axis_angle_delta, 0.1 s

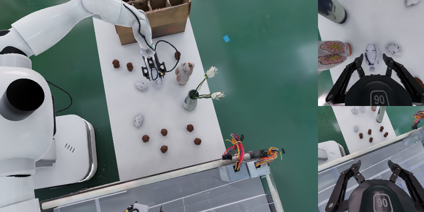R 342 -353 339, 27 44 -85, 94 -32 13, 95. L 463 264 72, 12 -21 -97, -99 -4 -12, 72. Camera 404 -215 1333, 4 24 -97, 99 -15 0

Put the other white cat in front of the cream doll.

right position: 0.0 0.0 0.0; gripper: 9.4
left position: -0.6 -2.9 3.1; rotation: -0.15 0.04 -0.99 5.6; gripper: 7.2
